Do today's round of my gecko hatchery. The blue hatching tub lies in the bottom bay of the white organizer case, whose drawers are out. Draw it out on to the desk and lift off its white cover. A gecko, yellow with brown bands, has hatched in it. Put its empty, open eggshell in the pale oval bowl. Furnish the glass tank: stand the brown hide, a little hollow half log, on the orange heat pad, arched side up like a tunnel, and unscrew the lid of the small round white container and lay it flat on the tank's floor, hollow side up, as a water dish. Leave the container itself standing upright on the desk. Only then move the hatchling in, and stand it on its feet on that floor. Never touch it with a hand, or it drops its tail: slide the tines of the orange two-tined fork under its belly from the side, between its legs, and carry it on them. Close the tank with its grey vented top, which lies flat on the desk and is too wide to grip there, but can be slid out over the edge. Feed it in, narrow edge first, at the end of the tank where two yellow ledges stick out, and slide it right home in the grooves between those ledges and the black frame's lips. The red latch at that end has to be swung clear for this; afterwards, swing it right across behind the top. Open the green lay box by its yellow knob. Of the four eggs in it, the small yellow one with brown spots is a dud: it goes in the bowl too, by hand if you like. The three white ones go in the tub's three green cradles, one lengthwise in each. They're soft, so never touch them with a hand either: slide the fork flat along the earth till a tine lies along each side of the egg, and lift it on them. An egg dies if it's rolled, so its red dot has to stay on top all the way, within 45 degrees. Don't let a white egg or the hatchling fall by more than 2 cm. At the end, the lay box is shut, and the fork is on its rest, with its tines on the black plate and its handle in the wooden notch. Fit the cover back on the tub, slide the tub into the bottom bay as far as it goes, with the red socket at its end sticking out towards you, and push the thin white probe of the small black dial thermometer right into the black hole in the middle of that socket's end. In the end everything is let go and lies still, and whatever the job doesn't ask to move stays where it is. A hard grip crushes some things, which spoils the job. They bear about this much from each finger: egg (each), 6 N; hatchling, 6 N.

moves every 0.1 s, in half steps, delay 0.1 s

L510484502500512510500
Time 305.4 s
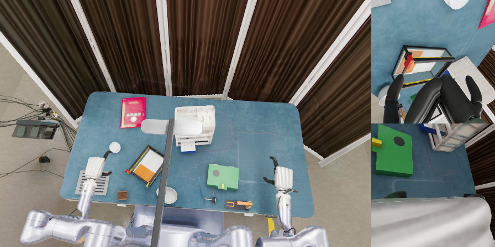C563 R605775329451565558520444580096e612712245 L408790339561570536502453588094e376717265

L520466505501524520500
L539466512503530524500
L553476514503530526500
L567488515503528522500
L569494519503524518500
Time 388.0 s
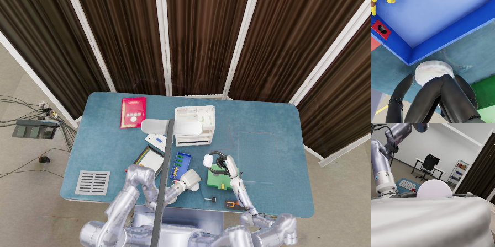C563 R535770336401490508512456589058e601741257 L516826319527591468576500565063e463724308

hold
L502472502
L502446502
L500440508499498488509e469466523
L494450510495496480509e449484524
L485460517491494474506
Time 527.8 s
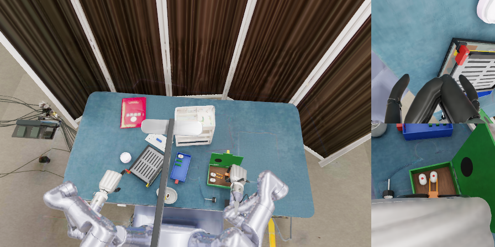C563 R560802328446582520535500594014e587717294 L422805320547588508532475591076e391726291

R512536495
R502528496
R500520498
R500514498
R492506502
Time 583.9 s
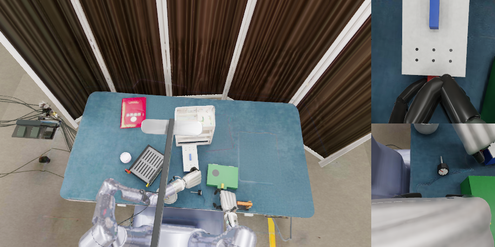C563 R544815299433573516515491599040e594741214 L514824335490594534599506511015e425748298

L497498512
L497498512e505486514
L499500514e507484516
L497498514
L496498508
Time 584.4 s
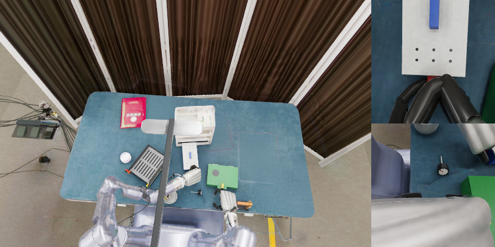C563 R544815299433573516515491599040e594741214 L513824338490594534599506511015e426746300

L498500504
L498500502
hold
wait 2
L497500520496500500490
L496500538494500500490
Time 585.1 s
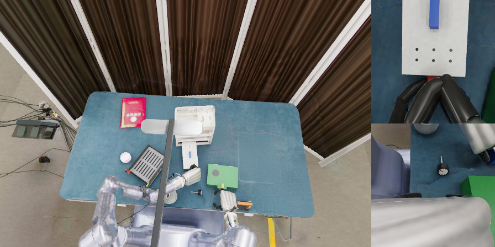C563 R544815299433573516515491599040e594741214 L513824339491594532599506511015e426745301

L494498550496500500490
L496500546496502500490
L494500544
L494500544498500502490e515480517
L496500542e519480517
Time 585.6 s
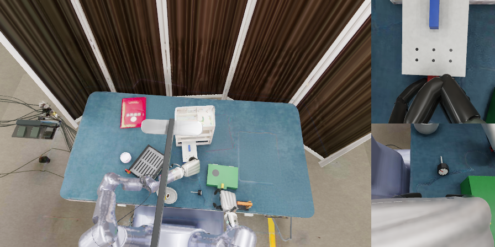C563 R544815299433573516515491599040e594741214 L512824350491596528599506511015e428742304

L494498542
L494500542
L494500544
L494498542
L496498538
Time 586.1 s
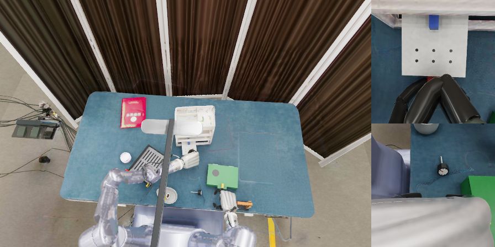C563 R544815299433573516515491599040e594741214 L512824361491596527599506511015e432738307

L497498524
L499498520
L501500518
L499500516
L501500512500502500490
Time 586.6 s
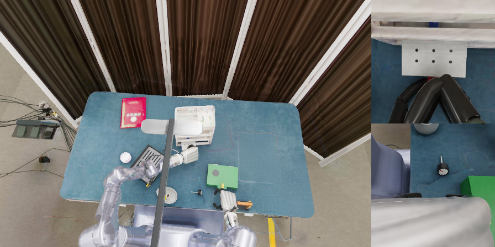C563 R544815299433573516515491599040e594741214 L511824366490595528599507511015e436736308

L501500512
L499498514
L500498510498500500490
L501498512496500500490
L501500512
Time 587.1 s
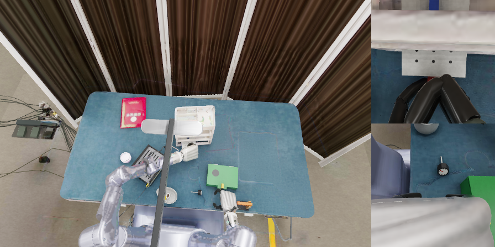C563 R544815299433573516515491599040e594741214 L511823369491596525599506511015e439735309

L499500512
L500500504
hold
hold
hold
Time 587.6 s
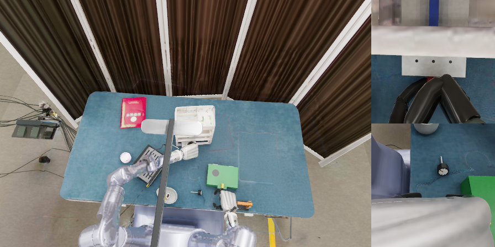C563 R544815299433573516515491599040e594741214 L511823370491596526599507510015e440735309

L500502502500500500524
L500500502500500500524
L500500500500500500515
L500502498498500500505
hold
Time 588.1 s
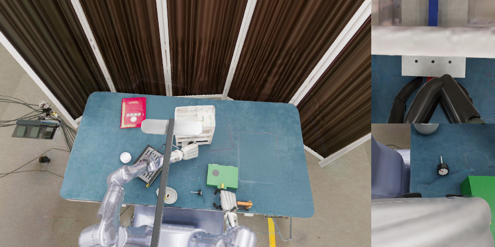C563 R544815299433573516515491599040e594741214 L511823370491596525599507510031e439734309

hold
hold
L501480482
L500462462
L492454466493488488500
L481458481489476480500
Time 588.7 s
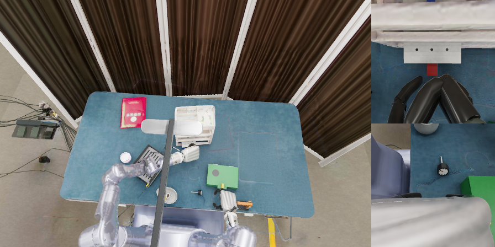C563 R544815299433573516515491599040e594741214 L511817365491596528599506510031e431733309

L461462484489472472500
L447464482489470470500
L431468489493472476500
L431472487493476478500
L433476487495480482500
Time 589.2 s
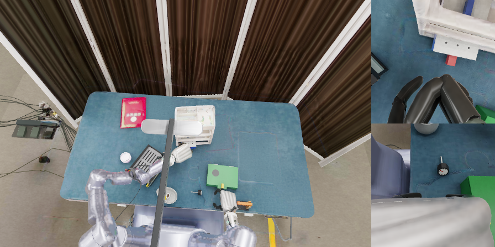C563 R544815299433573516515491599040e594741214 L499808361507598520593486533031e413735303

L433478485495482484500
L431478483495482484500
L429478485495482484500
L451486490497488488500
L451484490498488490500
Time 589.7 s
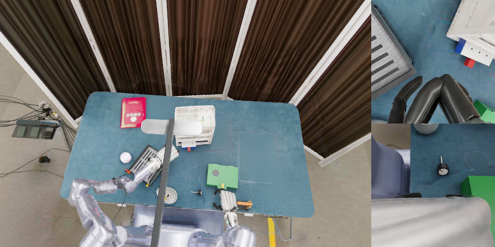C563 R544815299433573516515491599040e594741214 L483802357518597519585475546031e399734294

L441478485497486488500e461482472
L429478485497484486500
L449486490498490492500
L449484490498490492500
L441478485497488488500
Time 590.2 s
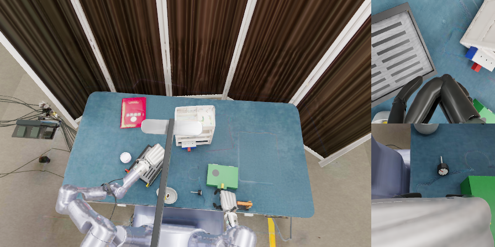C563 R544815299433573516515491599040e594741214 L471797354526595518577468556031e390731287

L427478485497484488500
L451486490500490492500
L451484490500490492500
L441480485497488488500
L427478485497484488500
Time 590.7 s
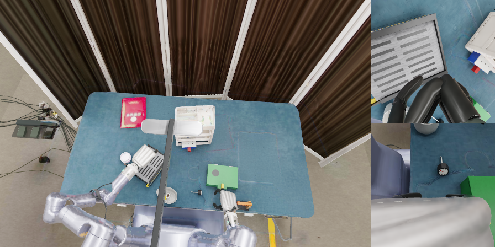C563 R544815299433573516515491599040e593741214 L456792350534592519566462564031e383726278

L451484488498490494500
R488496507 L453484488498490492500
R475492513502498502500 L443478485497486486500
R467488518502496504500 L427478483497484488500
R477492513 L451484488498490492500
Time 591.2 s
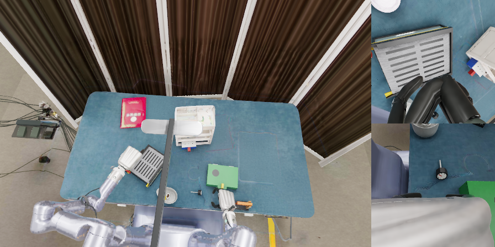C563 R540814301433573516513491599040e592744215 L442787347542589521554457572031e378720270

R467496518502498504500 L451484488500490492500
R453500524 L443478485497486486500
R445500529502496504500 L429478483497482488500
R463498520 L451486488498488492500
R473504515 L451488488498488490500
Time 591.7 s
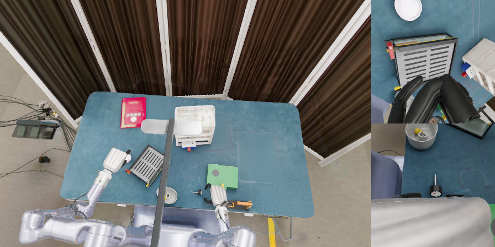C563 R530814306431571515511489599040e588750218 L429783344547585524542454579031e375714263

R471510515502498502500 L441482485497484484500
R469508517502496504500 L435484485497482486500
R480504511 L457490490498490494500
R492500504 L466494492498490492500
L466494492497486488500
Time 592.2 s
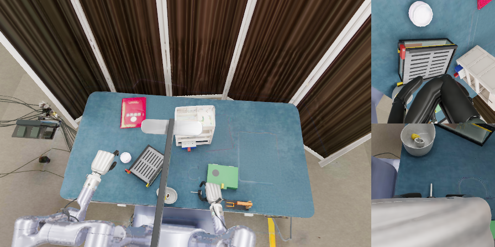C563 R525816309430570515509489599040e585754221 L417779341554579528527452584031e374710258

Re507500512 L466496492498486490500
Re507500512 L474496493498490490500
L480496497498492492500
L486498499500494496500
L490500498500492492500
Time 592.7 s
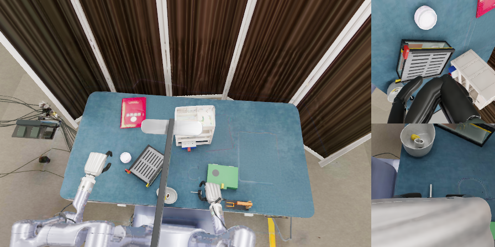C563 R525815309430570515509488599040e586754222 L411779339557576531516453587031e374709255

L490504496497488488500
L488508497497488488500
L490508496497488486500
L492506498499488488500
L496502498500494494500
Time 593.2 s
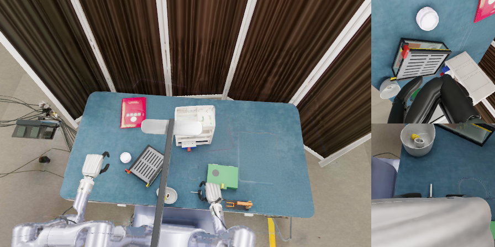C563 R525816309430570515509489599041e586754222 L408780339560571535503453588031e374711253

hold
hold
hold
R498516500
R498534500
R496536502
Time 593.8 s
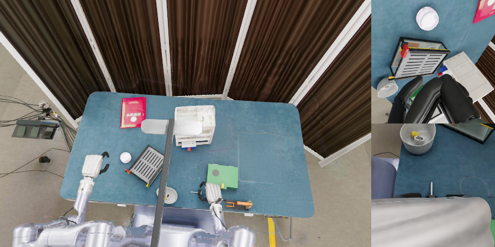C563 R526820309430570515510489599041e585755223 L408780339561571536502453588031e374712252

R496534502502500502500
R496526502
R496518502
R494506502500500500460
R496500502500500500460e502502510
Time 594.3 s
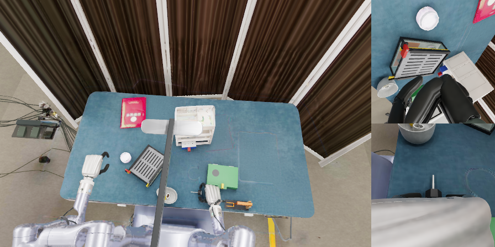C563 R526826309430570515510489599026e584757225 L408780339561571536502453588031e374712252

R496496502500500500478e504500510
R498498502500500500478
R498498500500500500478
R500478500
R502460500
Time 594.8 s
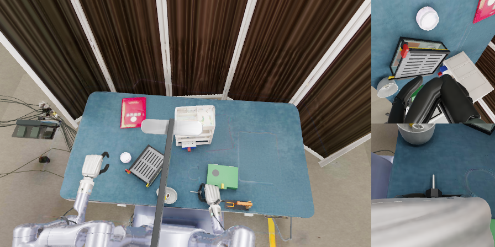C563 R525824309430570515509489599026e584757225 L408780339561571536502453588031e374712252

R502454500
R502454500
R502474500
R502496498
hold
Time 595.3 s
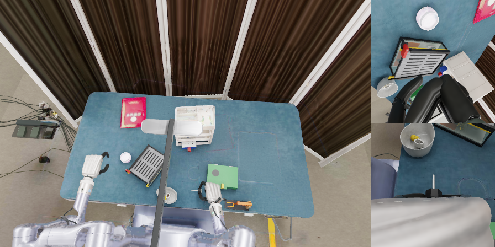C563 R525815309430570515510489599026e587754224 L408780339561571536502453588031e374712252

hold
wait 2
R493486526494500510490
R484472551489500519490
R486472545493498514490
R484478543489502515490
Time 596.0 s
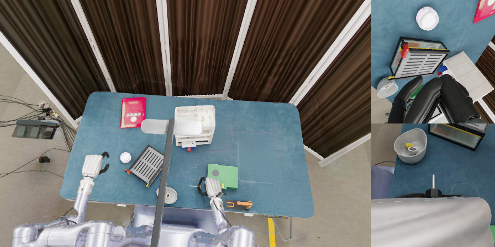C563 R523812316424564511511495599026e588755230 L408780339561571536502453588031e374712252

R481476555485504517490
R475466565485506523490
R484480537493504512490
R484474539489508513490
R479462557479516519490e497496602
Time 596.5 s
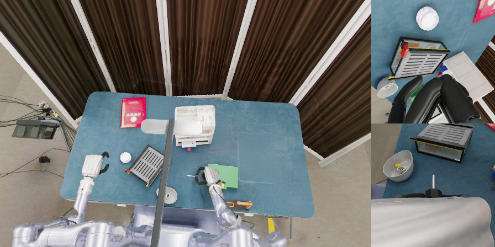C563 R521807328417555509517509598026e589756246 L408780339561571536502453588031e374712252

R473450557479522521490e485496605
R480456539479524517490
R483464523481528515490
R485468515483528515490
R486478509483530513490e459502560
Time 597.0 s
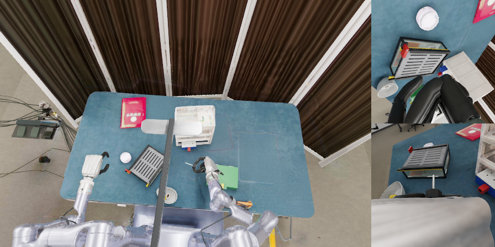C563 R516796338413544521536530588026e582757265 L408780339561571536502453588031e374712252

R490484508484532511490e459494564
R488496503486530509490
R490504500486532509490
R490512502486534509490e454498538
R490518506488534509490e460492540
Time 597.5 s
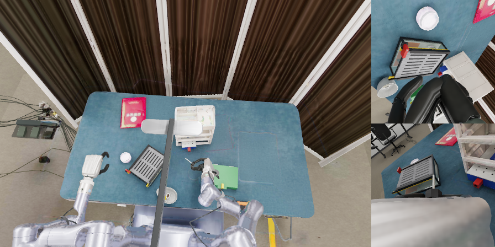C563 R515796340419539544558546567026e570759275 L408780339561571536502453588031e374712252

R492526506490530504490
R490532506490532506490
R488538511492534506490e455500518
R487542513492534506490e461490528
R487546513492530506490
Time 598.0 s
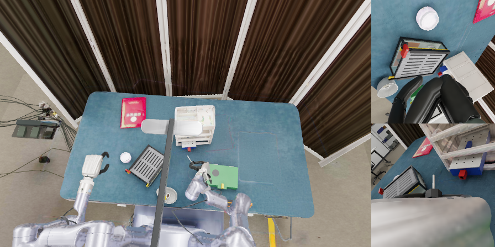C563 R514805343435539565574554541026e558758282 L408780339561571536502453588031e374712252

R487548515494532506490
R485546515496530506490e466476534
R482538511496522504490
R491530512496516502490
R490518506498510504490
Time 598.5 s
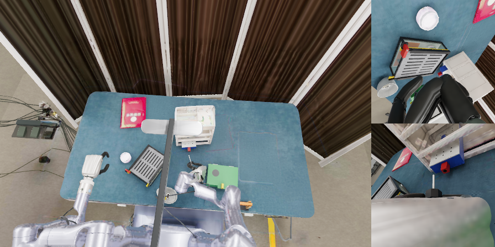C563 R513816347453539579579559518026e550754288 L408780339561571536502453588031e374712252

R490514504498508504490
R492516504498510502490e487480519
R490514504498508502490e487478521
R494512506500506502490
R496512508500508502490
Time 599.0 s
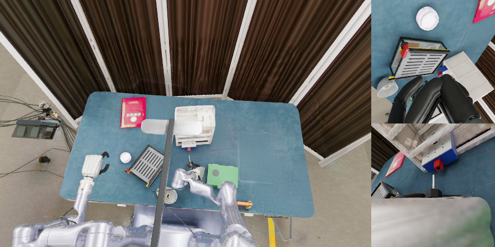C563 R513820349459539583579561510026e546751292 L408780339561571536502453588032e374712252

R494512504498508502490e485482515
R490512504500508502490e485478519
R494504504
R494500500
hold
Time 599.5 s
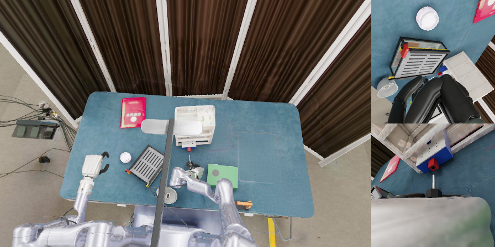C563 R512823349464539585579561506026e543748294 L408780339561571536502453588032e374712252

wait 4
R498498508
R499498514
R499498514
R499500512e499476520
R499500512e499470522
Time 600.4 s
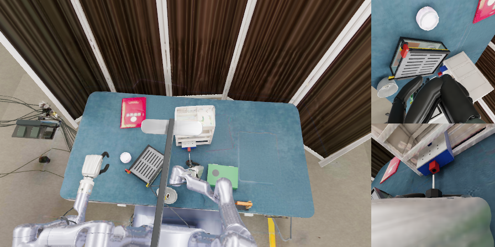C563 R511822352464538585579562506026e543747295 L408780339561571536502453588032e374712252

R501498514
R498500506
hold
hold
hold
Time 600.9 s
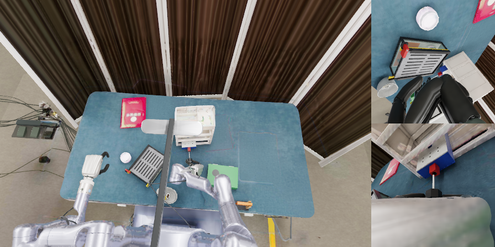C563 R512822354464538585579561506026e542743297 L408780339561571536502453588032e374712252

hold
R500500502
R500502506
R498500510
R498500510e499482512
R498500510e499478514
R501498514
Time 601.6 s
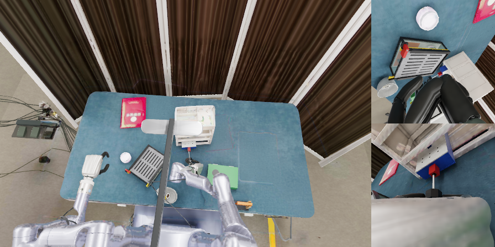C563 R511823355463539584579561506026e541742298 L408780339561571536502453588032e374712252

R498498510
hold
hold
hold
R498500510
R499500520
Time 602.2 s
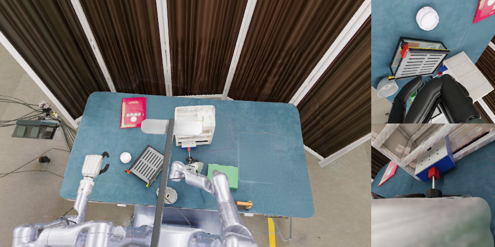C563 R511822357463539585579561506026e539740299 L408780339561571536502453588032e374712252

R497500522
R495500520
R494502510e492486506
R496502510e492484506
R499500514
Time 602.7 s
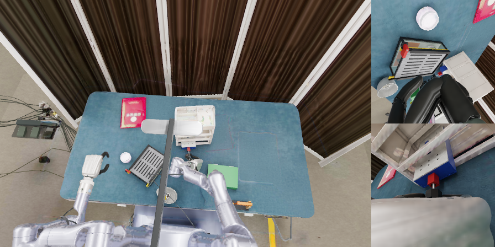C563 R511823362463539585579561506026e536738299 L408780339561571536502453588032e374712252

R499500514
R499500512
R496500510
R496500510
R496502508
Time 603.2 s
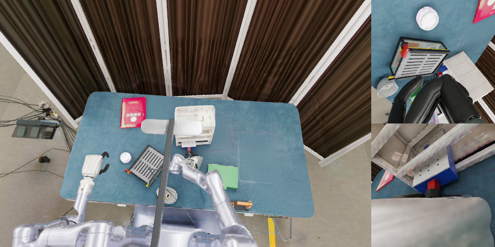C563 R511822366464539585579561506026e533737300 L408780339561571536502453588032e374712252

R498502504e498492504
Re502492506
hold
hold
hold
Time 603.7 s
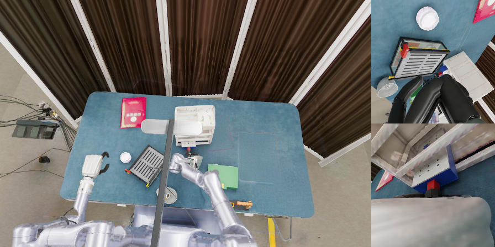C563 R510823366463539585579561506026e532736300 L408780339561571536502453588032e374712252

R500500502500500502520
R500500502500500502520
R500500500500500502516
R502500498500500500505
R504500500
hold
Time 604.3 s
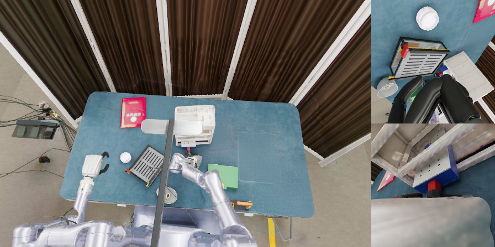C563 R510822366463538585578562506036e535735300 L408780339561571536502453588032e374712252

hold
R515486479
R528474461
R538462462502494492500
R531454469505488486500
R535452474509480480500
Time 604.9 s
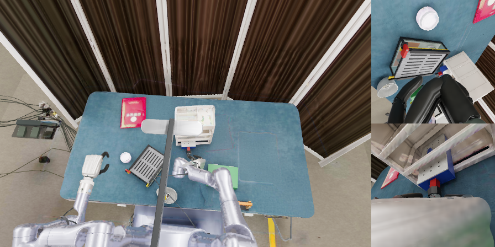C563 R515815358461538584580559511036e545733303 L408780339561571536502453588032e374712252

R543452478509476476500
R557458481511476475500
R561466481511476477500
R545480488507486484500
R546484490507486486500
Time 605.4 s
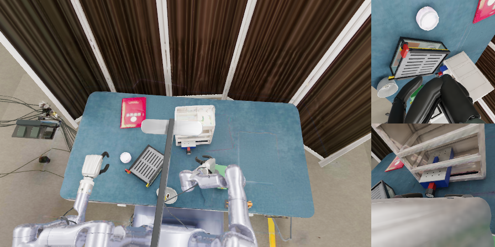C563 R528805353452540578586540532036e556728305 L408780339561571536502453588032e374712252

R557482483509480482500
R555486487507486482500
R550488490507486484500
R557486485509482482500
R555488487507486482500
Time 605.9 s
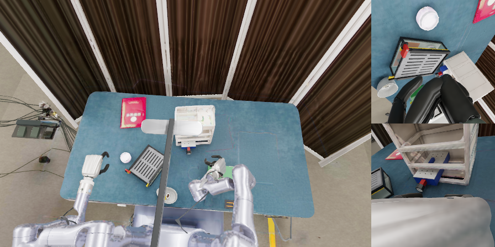C563 R541802350447542573585524548036e564725304 L408780339561571536502453588032e374712252

R554488490509486484500
R559486487511484481500
R557490485507486482500
R553488488507486484500
R561484485509484482500
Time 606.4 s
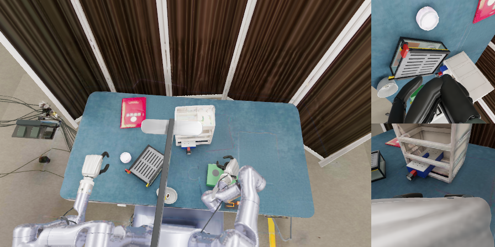C563 R555798347444545569580506560036e572723302 L408780339561571536502453588032e374712252

R557486485507486482500
R555484485507486482500
R559480483509484480500
R557482483509486482500
R553482482509486482500
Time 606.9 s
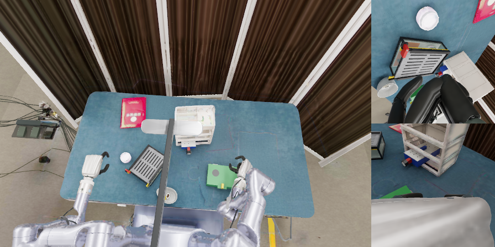C563 R571794343443550566570488570036e580722298 L408780339561571536502453588032e374712252

R559478479509484480500
R555480483507486482500e539496474
R555478481507486482500e543496470
R559474477509484480500
R551478480509488482500
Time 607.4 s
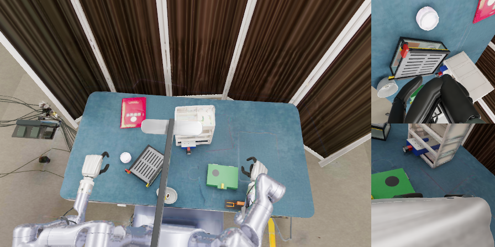C563 R586788338444555562556470577036e588721293 L408780339561571536502453588032e374712252

R547480480509486482500
R551478478509484478500
R545482480507488482500e538492462
R533486482505488486500e538492460
R531486485505488486500
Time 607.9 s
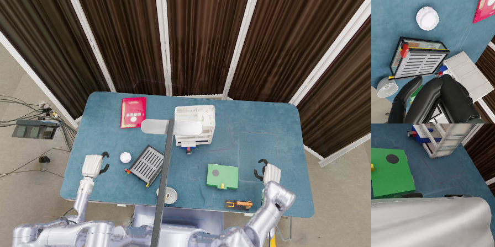C563 R597783333446559560540456580036e595721286 L408780339561571536502453588032e374712252

R527490485505490484500
R522492489505492488500
R512496493502496494500e523494473
R508500492502496494500e525492469
R512496491504494492500
